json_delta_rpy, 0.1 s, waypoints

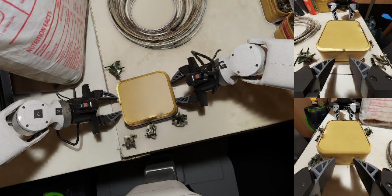R 283 -104 49, -6 75 -66, 100 8 0, 50. L 269 93 50, 7 -75 -66, -100 -9 0, 49. Camera 165 -43 852, 14 4 -99, -17 -98 -7

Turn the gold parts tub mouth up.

{"right": {"position": {"x": -0.3, "y": 6.1, "z": 1.0}, "rotation": {"roll": 0.1, "pitch": 0.2, "yaw": -0.7}}, "left": {"position": {"x": -1.7, "y": -8.3, "z": 0.9}, "rotation": {"roll": -0.4, "pitch": 0.1, "yaw": -0.8}}}
